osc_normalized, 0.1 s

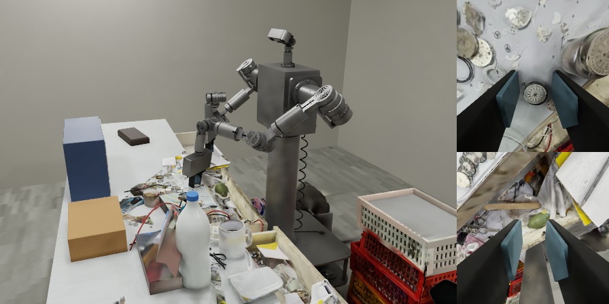R 312 -226 63, -1 0 -100, -62 -78 0, 25. L 469 40 14, 10 -15 -98, -82 -58 0, 36. Camera 905 1675 780, -32 -88 -34, -94 34 0

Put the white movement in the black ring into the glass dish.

[0.000, 0.000, 0.000, 0.000, 0.000, 0.000, 0.41, 0.000, 0.000, 0.002, 0.000, 0.000, 0.000, 0.13]
